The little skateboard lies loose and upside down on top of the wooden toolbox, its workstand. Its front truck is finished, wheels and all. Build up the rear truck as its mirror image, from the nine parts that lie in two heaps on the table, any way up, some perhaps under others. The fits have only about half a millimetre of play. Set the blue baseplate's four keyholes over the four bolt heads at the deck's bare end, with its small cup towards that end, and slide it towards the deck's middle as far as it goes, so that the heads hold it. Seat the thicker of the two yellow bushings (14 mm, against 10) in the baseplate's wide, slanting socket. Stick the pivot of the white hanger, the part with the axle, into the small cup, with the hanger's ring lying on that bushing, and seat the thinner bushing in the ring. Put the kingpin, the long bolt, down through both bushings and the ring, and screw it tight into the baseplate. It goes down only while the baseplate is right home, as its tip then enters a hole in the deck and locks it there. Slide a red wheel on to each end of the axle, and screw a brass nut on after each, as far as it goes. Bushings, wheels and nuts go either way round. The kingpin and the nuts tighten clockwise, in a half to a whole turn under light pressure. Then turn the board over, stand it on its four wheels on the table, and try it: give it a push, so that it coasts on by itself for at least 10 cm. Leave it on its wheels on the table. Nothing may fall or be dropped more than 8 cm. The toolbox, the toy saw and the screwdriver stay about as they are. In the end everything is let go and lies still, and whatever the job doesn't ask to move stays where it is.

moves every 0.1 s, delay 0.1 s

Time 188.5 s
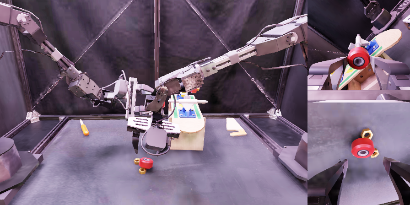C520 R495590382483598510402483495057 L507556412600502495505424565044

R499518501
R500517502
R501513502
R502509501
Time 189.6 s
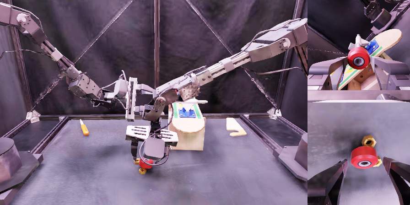C520 R494597382483598510402484494057 L507556412600502495505424565044

R501501500500500499460
R500500500500500500460
R500500501500500500460
R500500500500500500460
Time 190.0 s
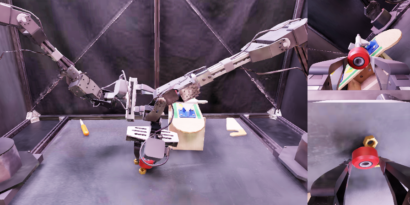C520 R494597382483598510401484494043 L507556412600502495505424565044

R501500501500500500460
R500500501
R500499501
R500498505
R499496509
R499489512
R499483514
R497472508
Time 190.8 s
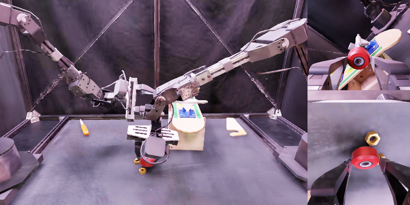C520 R495597385485598510401486495043 L507556412600502495505424565044

R494462502
R493461498501499504490
R493468498500499504490
R493477497500498503490
